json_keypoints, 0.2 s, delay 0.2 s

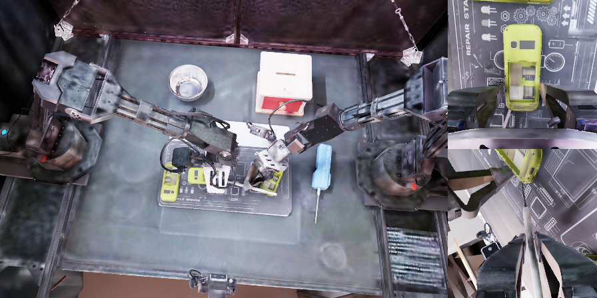R -70 -59 48, -48 65 -59, 31 -50 -81, 7. L -41 30 24, -1 14 -99, 100 5 0, 46. Camera -293 4 865, 37 1 -93, 7 -100 2
{"right": {"points": [-12.1, -136.1, 118.7, -74.4, -51.9, 58.7, -66.1, -65.4, 37.1]}, "left": {"points": [-39.9, 13.1, 142.6, -7.6, 31.8, 23.9, -73.5, 28.4, 23.8]}}

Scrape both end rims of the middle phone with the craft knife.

{"right": {"points": [1.1, -137.6, 118.7, -55.4, -52.5, 55.1, -49.8, -63.1, 39.1]}, "left": {"points": [-40.3, 12.2, 144.8, -30.4, 29.5, 26.0, -51.4, 28.4, 25.9]}}
